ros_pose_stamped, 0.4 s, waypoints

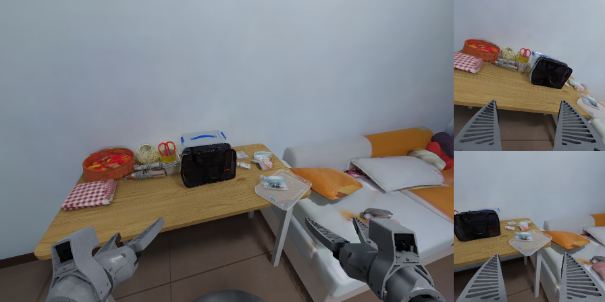R 218 -263 243, 93 -1 -36, -1 -100 2, 119. L 206 260 219, 92 0 -40, 15 -93 33, 119. Base. Head 0 30. Camera -121 24 656, 87 0 -50, 0 -100 1
right_pose: {position: {x: 0.2176, y: -0.2634, z: 0.2430}, orientation: {x: 0.825, y: 0.002, z: 0.565, w: 0.010}}
right_gripper: {position: 0.1187}
left_pose: {position: {x: 0.2060, y: 0.2602, z: 0.2194}, orientation: {x: 0.822, y: 0.153, z: 0.540, w: 0.098}}
left_gripper: {position: 0.1190}
base: {forward: 0.0000, left: 0.0000, turn_left: 0.000}
head: {pan: 0.000, tilt: 0.526}

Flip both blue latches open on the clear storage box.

right_pose: {position: {x: 0.2175, y: -0.2634, z: 0.2431}, orientation: {x: 0.825, y: 0.002, z: 0.565, w: 0.010}}
left_pose: {position: {x: 0.2058, y: 0.2603, z: 0.2193}, orientation: {x: 0.822, y: 0.153, z: 0.540, w: 0.098}}
base: {forward: 0.0193, left: -0.0030, turn_left: 0.013}
